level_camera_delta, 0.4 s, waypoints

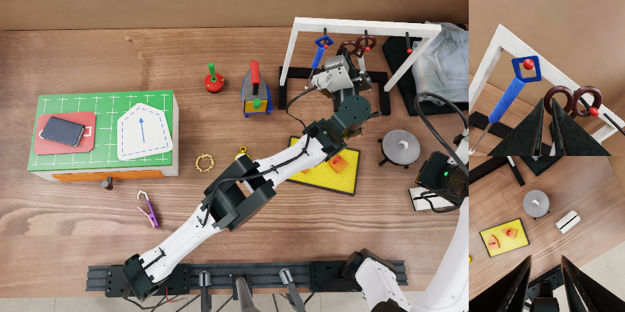R 406 663 174, 19 94 28, 85 -1 -53, 42. L 250 659 470, 0 -12 99, 79 -61 -8, 12. Camera 903, 0 95 32, 100 0 0

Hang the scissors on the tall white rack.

R500500500500500500501 L502510501499500500488
